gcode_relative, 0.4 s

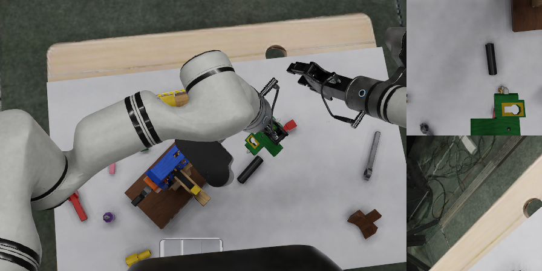R 400 -198 202, 52 45 -73, -42 -61 -67, 33. L 303 -122 246, 5 -34 -94, 83 54 -15, 32. Camera 147 14 1018, 19 -2 -98, -11 -99 0

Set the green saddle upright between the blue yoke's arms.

T1 G91 G1 X-39.1 Y-3.0 Z22.2 A1.4 B-10.5 C0.2 S24.1
T2 G91 G1 X-0.4 Y0.0 Z-0.2 A0.0 B0.0 C0.0 S0.0
